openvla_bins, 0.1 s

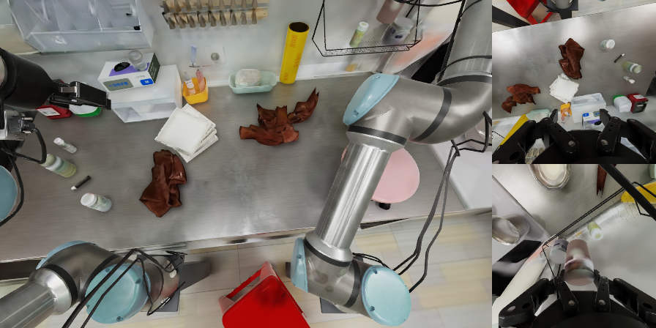R 542 -607 676, 28 -7 96, -87 -44 23, 62. L -344 -130 428, 2 -5 100, -100 -4 2, 88. Camera 746, 0 -43 -90

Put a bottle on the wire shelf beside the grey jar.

129 129 133 128 128 128 64 128 128 128 128 128 128 255
